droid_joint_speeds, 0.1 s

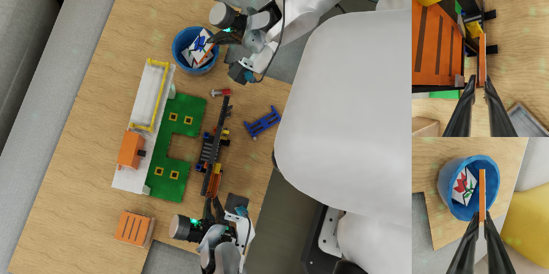R joints -53 -63 79 -12 -1 11 34, 303 -198 110, 67 12 -73, 72 14 68, 6. L joints -33 52 -69 -13 -11 -14 11, 205 81 74, 32 -68 -66, -93 -10 -36, 11. Camera 202 130 955, 6 -17 -98, -94 -34 0

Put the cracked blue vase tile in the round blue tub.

[0.01, 0.11, 0.02, 0.17, -0.05, -0.03, -0.06, 1.00, 0.00, 0.00, 0.00, 0.00, 0.00, 0.00, 0.00, 0.71]
